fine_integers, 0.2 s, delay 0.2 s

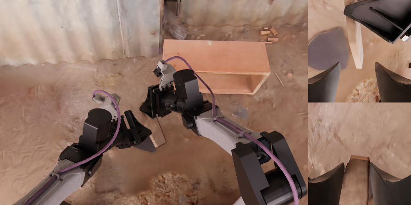R 356 22 95, 44 73 -52, 57 -67 -46, 41. L 261 40 100, 60 -58 -54, -9 -73 68, 57. Camera -1 6 864, 43 -1 -90, 0 -100 1
35581,2249,9496,-21949,-5068,-8853,4068,26100,3981,10003,22551,2004,8027,5653

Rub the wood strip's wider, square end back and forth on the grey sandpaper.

34989,2679,11807,-20661,-6146,-9351,0,24564,2787,8977,22002,2105,7589,5594
